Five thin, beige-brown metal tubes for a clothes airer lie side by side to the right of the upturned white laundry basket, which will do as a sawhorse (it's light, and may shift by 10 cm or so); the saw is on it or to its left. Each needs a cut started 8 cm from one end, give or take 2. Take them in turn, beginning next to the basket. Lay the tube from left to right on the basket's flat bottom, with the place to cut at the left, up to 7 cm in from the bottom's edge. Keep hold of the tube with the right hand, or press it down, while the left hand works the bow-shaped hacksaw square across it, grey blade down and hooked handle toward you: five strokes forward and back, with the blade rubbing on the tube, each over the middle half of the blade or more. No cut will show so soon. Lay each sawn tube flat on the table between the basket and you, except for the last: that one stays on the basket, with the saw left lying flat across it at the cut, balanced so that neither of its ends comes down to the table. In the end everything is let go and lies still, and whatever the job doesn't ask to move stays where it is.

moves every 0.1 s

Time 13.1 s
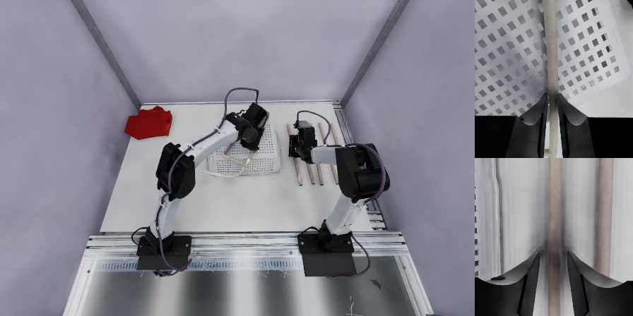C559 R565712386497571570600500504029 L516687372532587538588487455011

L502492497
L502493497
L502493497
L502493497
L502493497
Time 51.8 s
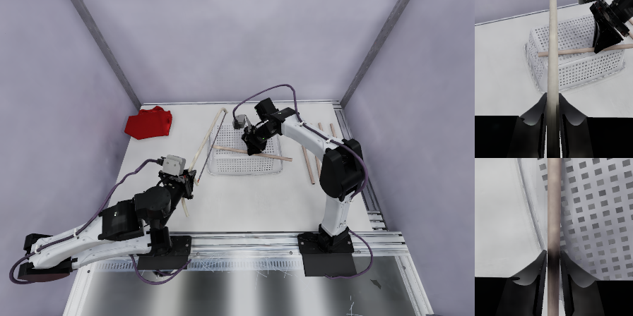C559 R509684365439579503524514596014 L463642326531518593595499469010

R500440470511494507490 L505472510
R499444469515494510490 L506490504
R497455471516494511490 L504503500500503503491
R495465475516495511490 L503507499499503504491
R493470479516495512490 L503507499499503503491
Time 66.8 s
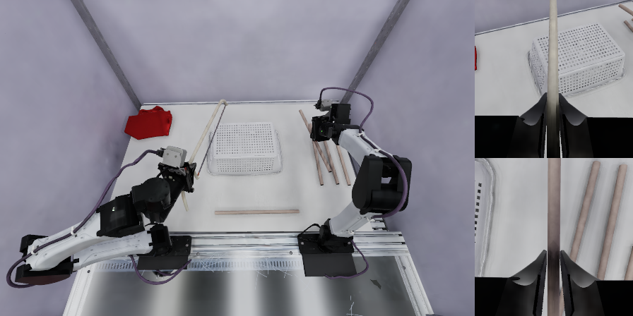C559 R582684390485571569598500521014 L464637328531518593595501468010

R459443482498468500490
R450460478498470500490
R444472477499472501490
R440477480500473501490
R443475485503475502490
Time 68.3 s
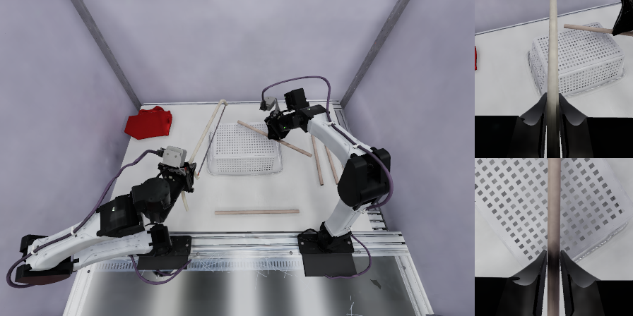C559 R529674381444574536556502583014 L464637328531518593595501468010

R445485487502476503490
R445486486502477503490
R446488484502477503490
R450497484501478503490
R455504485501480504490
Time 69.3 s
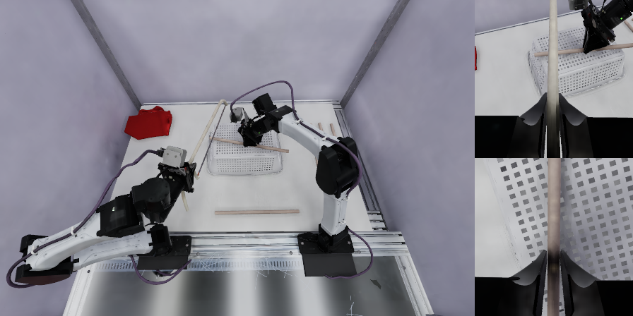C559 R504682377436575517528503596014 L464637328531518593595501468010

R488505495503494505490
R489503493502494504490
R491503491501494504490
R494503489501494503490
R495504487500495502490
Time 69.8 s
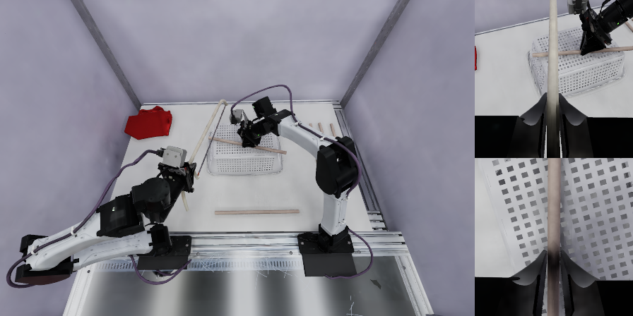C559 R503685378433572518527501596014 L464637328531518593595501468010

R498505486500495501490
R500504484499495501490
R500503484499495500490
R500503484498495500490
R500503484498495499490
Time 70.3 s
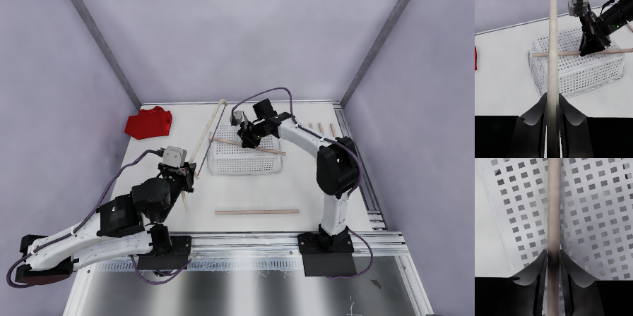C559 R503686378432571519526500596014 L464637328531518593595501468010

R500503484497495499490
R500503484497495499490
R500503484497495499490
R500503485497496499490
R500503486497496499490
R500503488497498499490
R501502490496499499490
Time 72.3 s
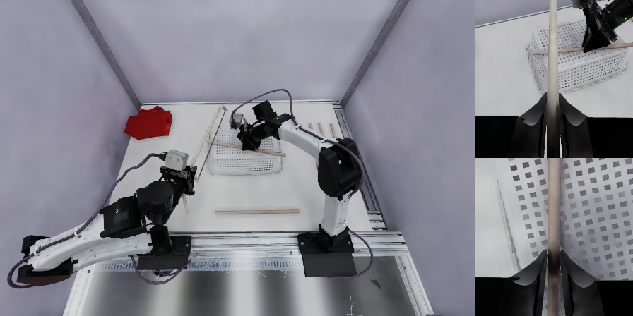C559 R502686374431571515522500598014 L464644327530522593595501469010

L499554490487503504491
L499555489487503504491
L498547490488502503491
L498540491490501503491
L495531491488501504491
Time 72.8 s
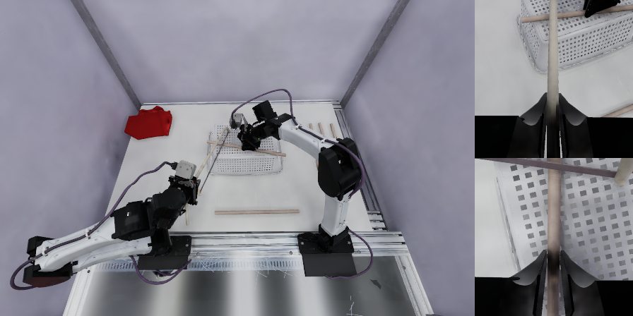C559 R502686374431571515522500598014 L464660324532534588594501465010

L492526490485501505491
L490527488481502507491
L488532484477504511491
L489532484479504512491
L491532484483505513491
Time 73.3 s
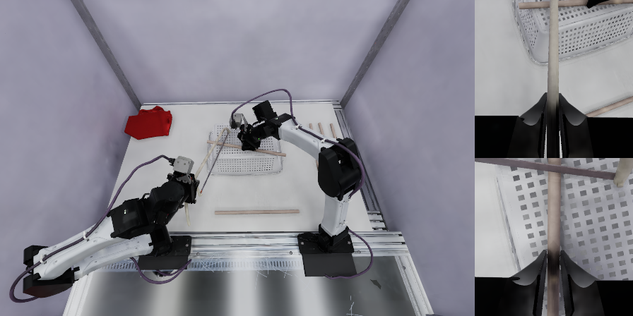C559 R502686374431571515522500598014 L463662324532542585594495467010

L501528496486502512491
L510522509488499511490
L518518520489496509491
L522514528491495507490
L522509530493495504491
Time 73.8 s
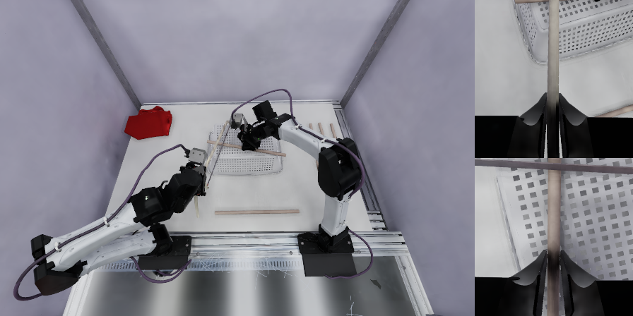C559 R502686374431571515522500598014 L469666332524551583596500472010

L521506532495495502490
L520504534496494502490
L519504535496494502490
L516503536496494502490
L513502538496494502491
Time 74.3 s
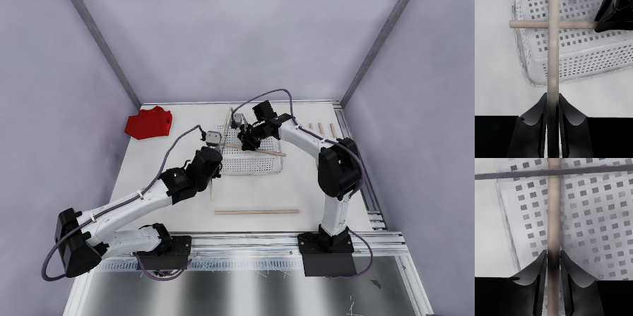C559 R502686374431571515522500598014 L478666347516553583598500481010

L511502540496493502491
L510502540496493502491
L508503539496494502491
L506504538496494502491
L498505510496498502491
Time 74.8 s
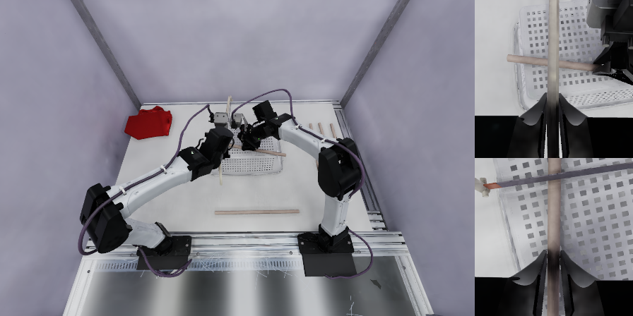C559 R502686374431571515522500598014 L483665364509552585600499491010

L492506482495503503491
L487508457495506504491
L482510446495508504491
L481512441495510504491
L480514444495509504491
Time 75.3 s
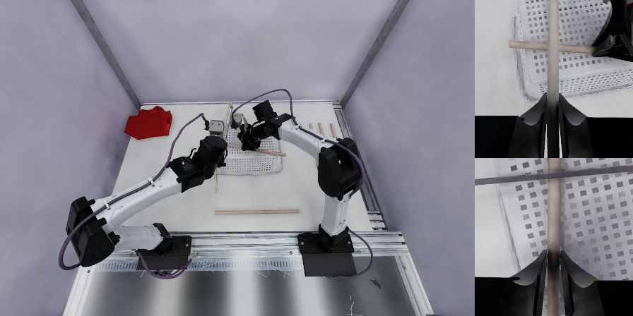C559 R502686374431571515522500598014 L480664353515551585599498484010

L477515447495509505491
L475516448494509506491
L474517449494509506491
L472517451494508507491
L472518455494508507491
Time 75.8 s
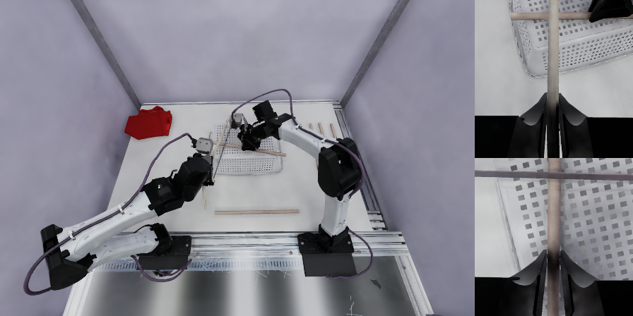C559 R502686374431571515522500598014 L473664337525550583596496474010

L474518461494507508491
L476518467494505508491
L479519472494504508491
L481519477494503508491
L481519480494502508491
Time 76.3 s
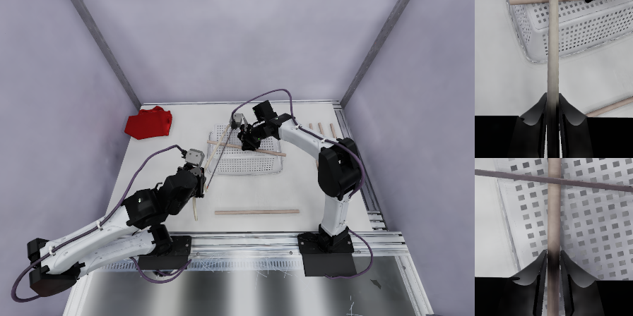C559 R502686374431571515522500598014 L468663328530549582594496467010

L482518483494502508491
L483518484494502508491
L484518484494502508491
L485518484494502508491
L487518485494502508491
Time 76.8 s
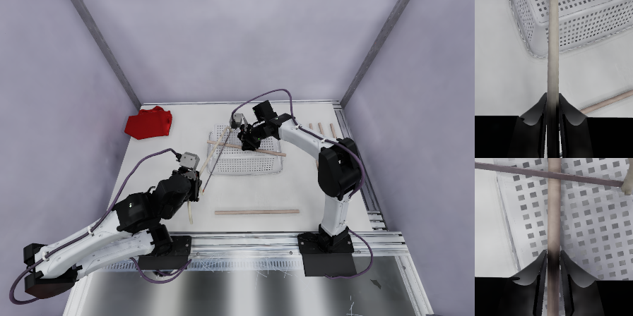C559 R502686374431571515522500598014 L464663325532550581594496466010

L488518487494501508491
L490518490494501508491
L491517491495500507491
L491516493495500507491
L491516493495500507491
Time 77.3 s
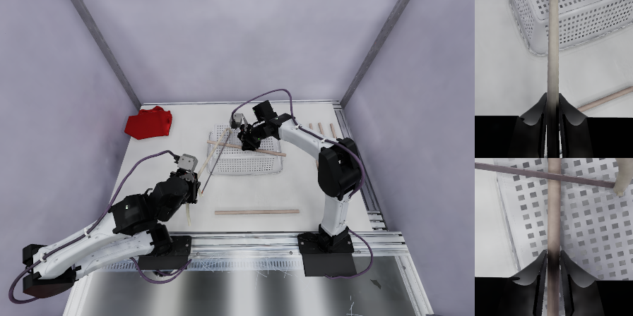C559 R502686374431571515522500598014 L464663323532550581594496465010

L491516493495500507491
L491516493495500507491
L492515494496500507491
L493514495496500506491
L494510496497500505491
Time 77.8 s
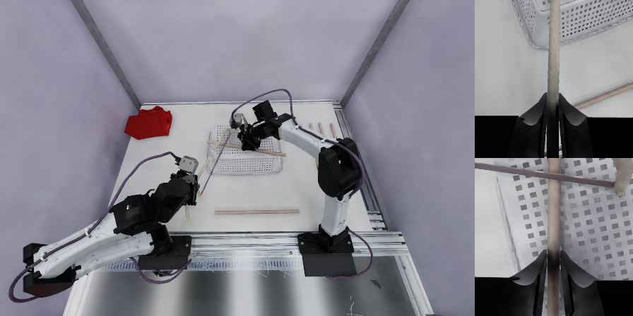C559 R502686374431571515522500598014 L462665322531553579594498465010

L496506498498500503491
L498502499
hold
hold
hold
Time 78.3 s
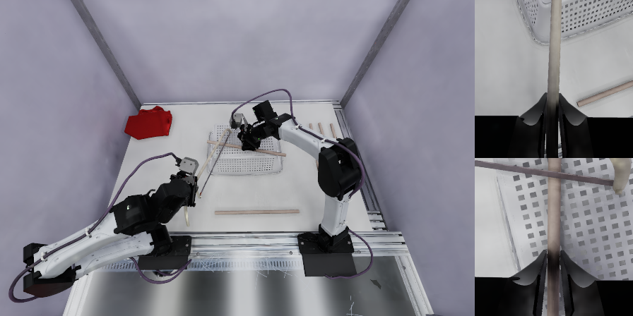C559 R502686374431571515522500598014 L461667321529555578594500465010

hold
L502499501
L502499501
L502499501
L502499501
L502499501
L510497513501498499491
L519495525502496499491
L527492535503493498491
L529488542504493497491
L530480545505493495491
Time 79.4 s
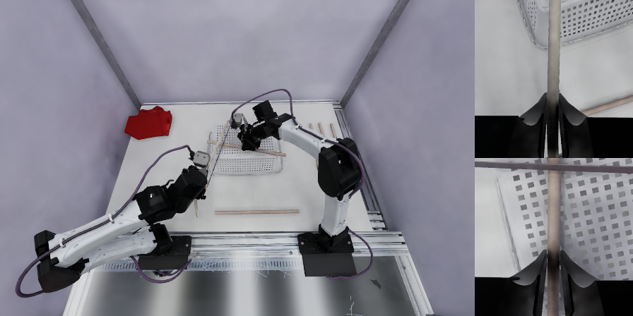C559 R502686374431571515522500598014 L466671328521559577595505470010

L529474548507492493491
L528472550507493492490
L527473551508493492490
L524473551508493493490
L522472553508493493490
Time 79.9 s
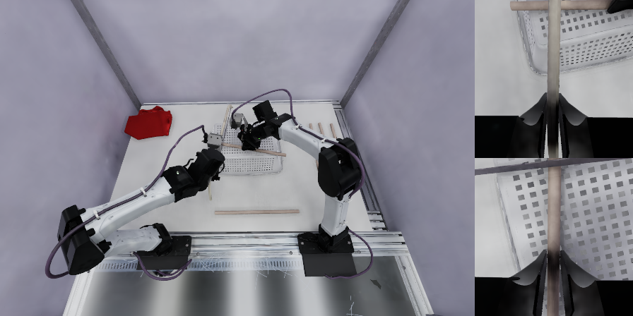C559 R502686374431571515522500598014 L475671344512560579598505480010

L520473554508493494491
L517475555507492494491
L513478552507492495491
L510480549506493496491
L503486519505498496491
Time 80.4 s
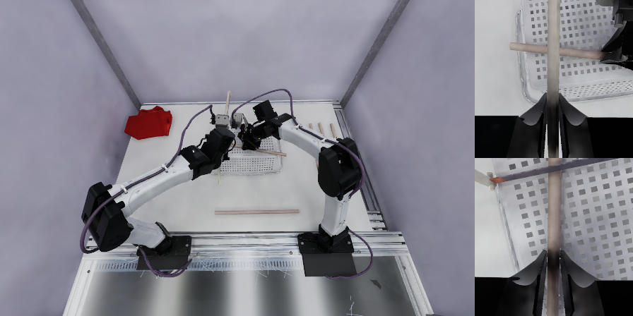C559 R503686375431571516522499598014 L482667362506557582599503490010

R498500498 L497492493503502497491
R498500498 L492498471501505498491
R498500498 L488500458501507499491
R498500498 L486500452500509500491
R498500498 L486499452501509499491
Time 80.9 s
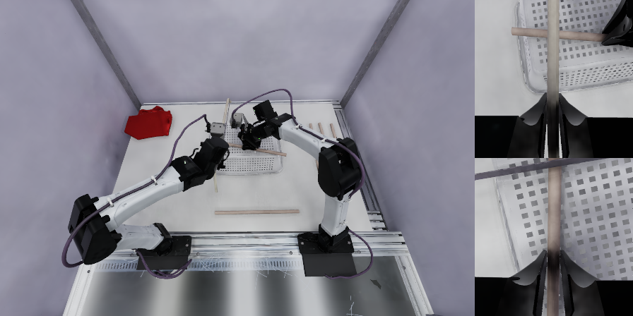C559 R503686375431571516522499598014 L478668352512557582599502485010

R498500498 L483498454501509499491
R498500498 L482496456501508499491
R498500498 L481495458502508498491
R498500498 L479493460502508498491
R498500498 L477492461503507498491
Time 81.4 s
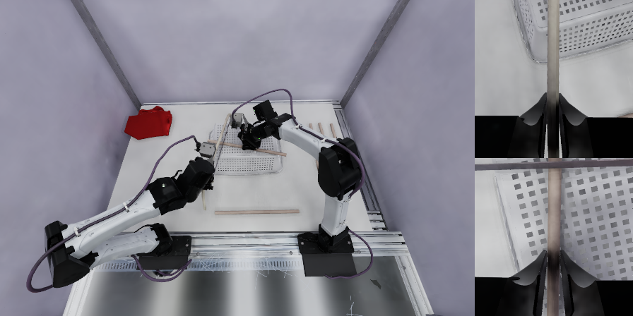C559 R503686375431571516522499598014 L470670334520558579596503473010

R498500498 L476490462503507498491
R498500498 L474489464503507497491
R499500498 L472488466503506497491
R499500498 L476489475503504497491
R498500498 L495489498503499497491
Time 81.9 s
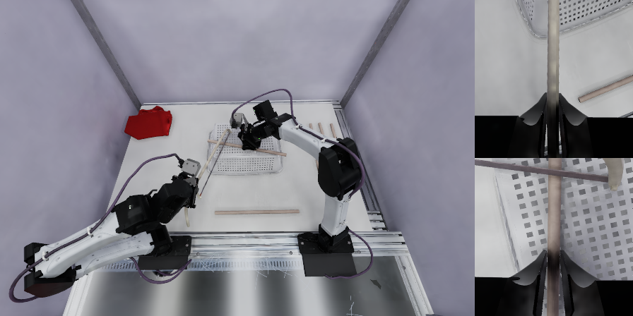C559 R503686375431571516522499598014 L461669320530558576593502462010

R498500498 L512489520504494497491
R498500498 L526487536505491496491
R498500498 L530484544506490495491
R499500498 L530477547507490493491
R499500498 L530471549508490491491
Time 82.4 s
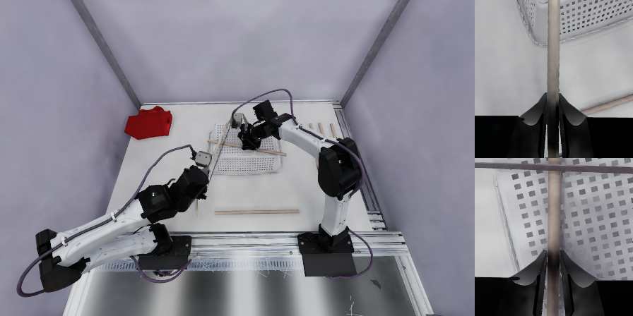C559 R503686375431571516522499598014 L468672330520561576595506470010

R499500498 L529469551509490491491
R499500498 L528469553509491491491
R499500498 L525470553509491492491
R499500498 L522469554509491492491
R498500498 L521470555509491492491
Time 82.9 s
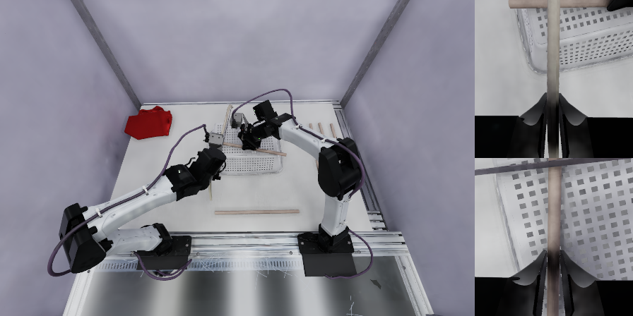C559 R503686375431571516522499598014 L476671344512561578598506480010

R498500498 L519472555509491493491
R498500498 L516474556508491494491
R499500498 L513476556507491495491
R499500498 L508479546507493495491
R498500498 L501485516505498496491
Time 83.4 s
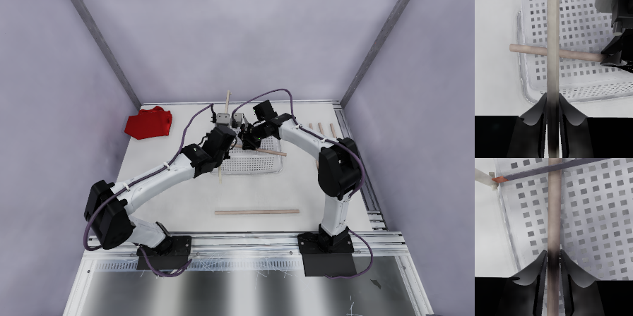C559 R503686375431571516522499597014 L482667363506558581599503490010

R498500498 L495492488504502497491
R498500497 L492497469502505498491
R498500498 L487498457501507498491
R499500498 L486498452501509499491
R498500498 L486497454501509498491
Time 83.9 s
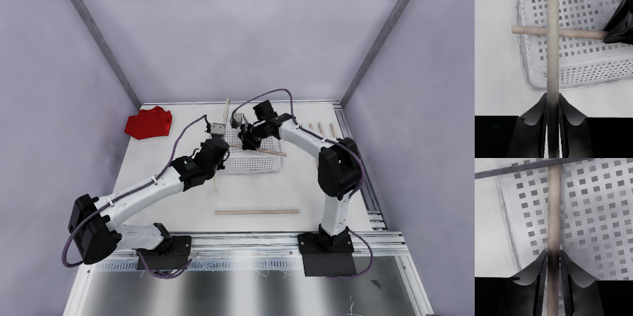C559 R503686375431571516522499598014 L478669352511557581599503485010

R499500498 L484495456502508498491
R499500498 L483494457502508498491
R499500498 L482493459503508498491
R499500498 L480491461503508497491
R499500498 L480490466503507497491
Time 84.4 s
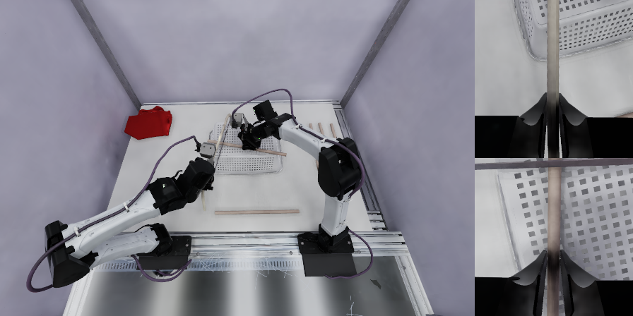C559 R503686375431571516522499598014 L470671334520559578596503473010

L482489472503505497491
R499500498 L486489478503504497491
L491489485504503497491
L492489489504502496491
L492489492504501496491
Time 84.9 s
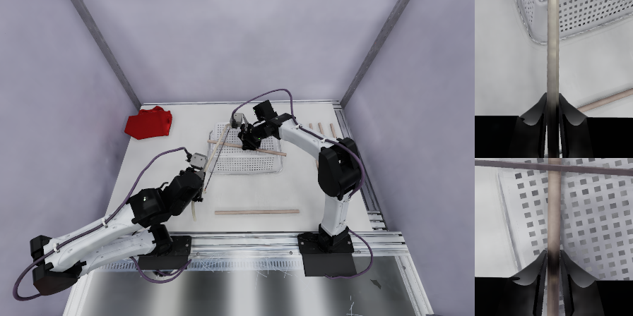C559 R503686375431571516522500598014 L465670325525559577594503467010

L492489493504501496491
L494489494504500496491
L495489495504501496491
L496489496504500496491
L495489496504500496491
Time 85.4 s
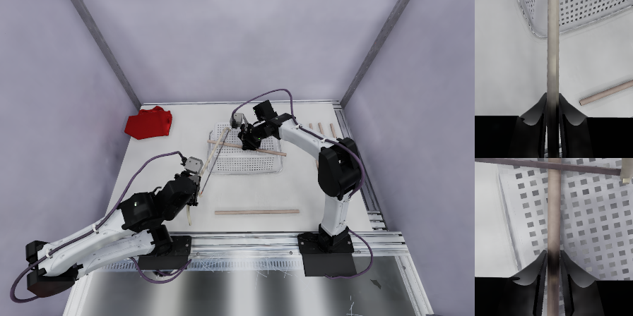C559 R503686375431571516522500598014 L462670322527559576593503464010

L497489497504500496491
L498489500504499496491
L500489502504498496491
L501488504504498495491
L502488505504498495491
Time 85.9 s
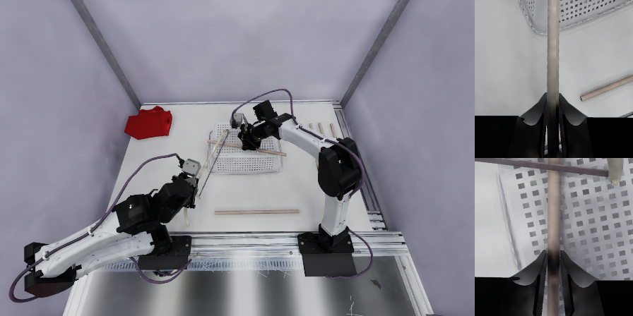C559 R503686375431571515522500598014 L461669320528559576593503463010

L502488505504498495491
L502488504504498495491
L503489504504499495491
L502490505504498496491
L503491505503498496491
L503492505503499497491
L502493504503499497491
L502493503502499498491
L502496501
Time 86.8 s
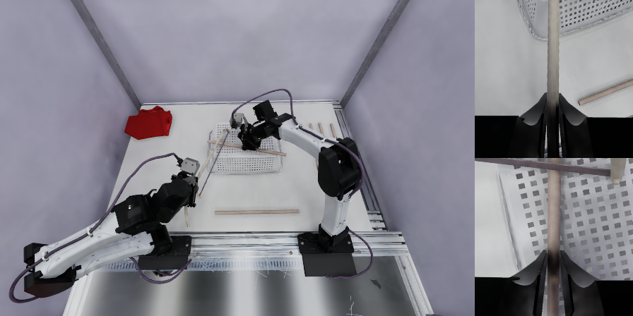C559 R503686375431571515522500598014 L461668321529556578593501465010

L501497501
L500497500
L500497499
L500498499
hold
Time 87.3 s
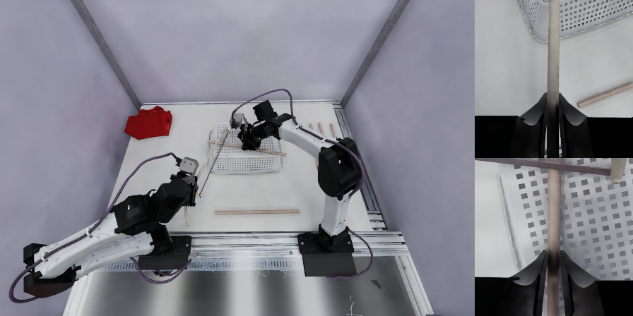C559 R503686375431571515522500598014 L461667322529555579594500465010

hold
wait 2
L499502499
L499503498
L499503498
L508501510500499501491
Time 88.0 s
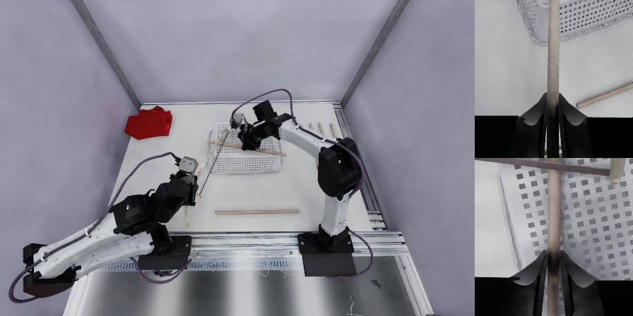C559 R502686375431571515522500598014 L461666322529554579594500466010

L517500522500496501491
L526498533501494500491
L529498541501493499491
L527497543502493498491
L524496544502493498491
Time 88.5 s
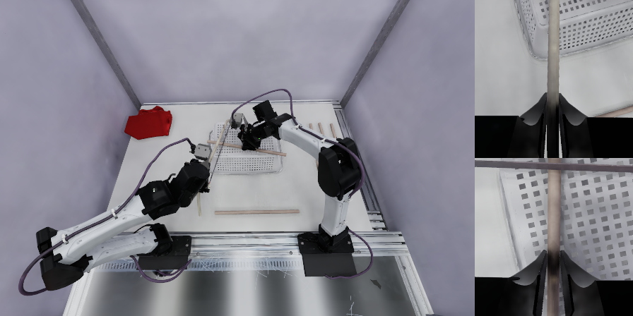C559 R502686375431571515522500598014 L470666334520556580597502474010

L522497544502494499491
L520496544502495499491
L519496545502495499491
L516496546501495499491
L515496546501495499491
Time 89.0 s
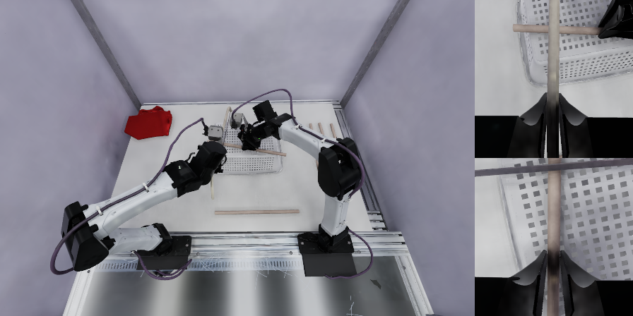C559 R502686375431571515522500598014 L478665351512555583599502485010

L513497546501495499491
L510497545501495499491
L508498545501495499491
L501502517500500500491
L496506488499504500491
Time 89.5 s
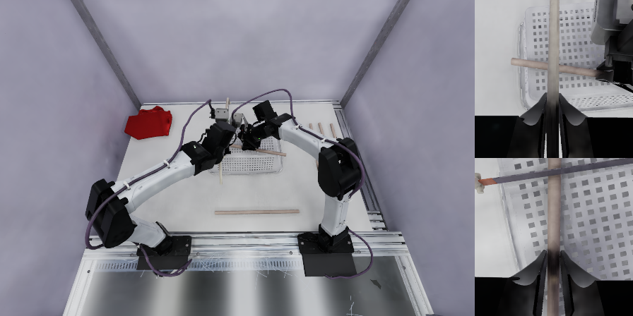C559 R502686375431571515521500598014 L482664366505554584600501493010

L491510464497508501491
L486512452497510501491
L484514446497511502491
L483516447496511502491
L481518448496511503491
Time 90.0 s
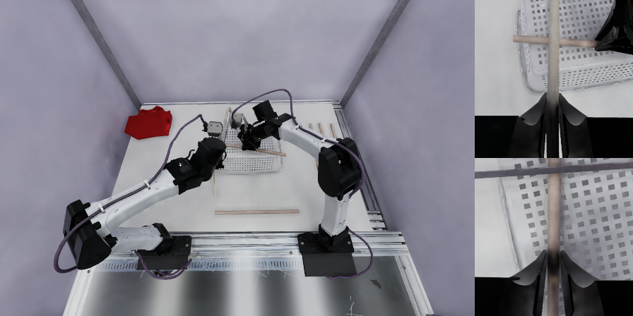C559 R502686375431571515521500598014 L478663351514552584599499485010

L478519450496511503491
L477520450496511504491
L474520451495510504491
L473520452495511505491
L471521454495510506491
